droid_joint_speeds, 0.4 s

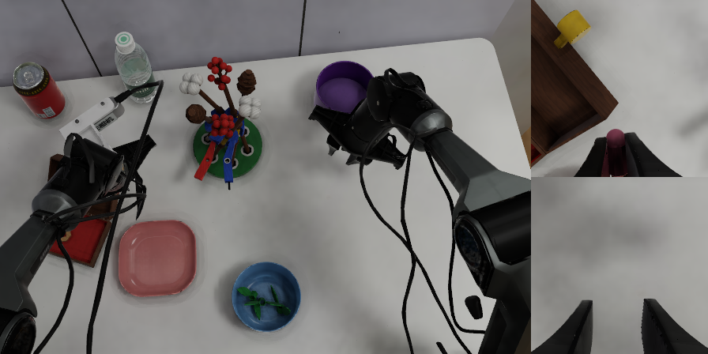R joints 14 113 -81 10 56 42, 389 -176 102, 6 19 -98, -55 -81 -19, 28. L joints -21 105 -69 17 44 -65, 389 201 112, 31 7 -95, 53 -84 11, 11. Camera 17 -1 1018, 35 -4 -94, -12 -99 0

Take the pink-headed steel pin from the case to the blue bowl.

[0.00, 0.00, 0.00, 0.00, 0.00, 0.00, 0.73, -0.32, 0.03, -0.12, -0.08, 0.05, 0.15, 0.97]
